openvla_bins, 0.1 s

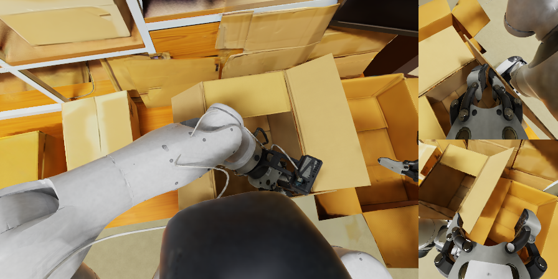R 446 12 544, -44 -50 74, 84 -51 16, 121. L 189 123 543, 72 54 43, -49 84 -24, 0. Camera 950, 0 -27 -96

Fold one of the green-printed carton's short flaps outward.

128 128 128 128 128 128 255 130 141 127 108 119 113 0
